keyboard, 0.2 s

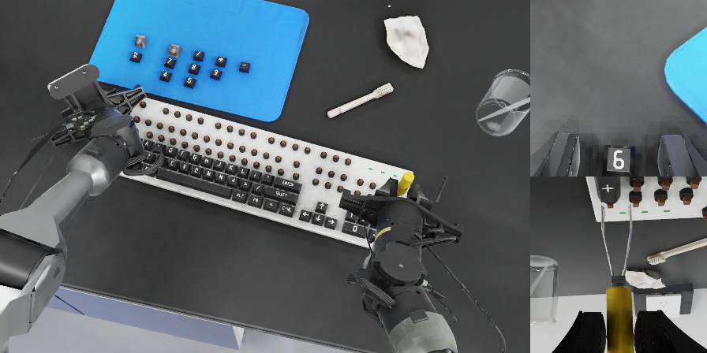R 193 868 318, 23 61 76, -96 -1 29, 13. L -291 974 507, -42 66 62, 83 2 55, 38. Camera 990, 0 93 36, 100 0 0

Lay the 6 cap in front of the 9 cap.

R> x13 L> x4
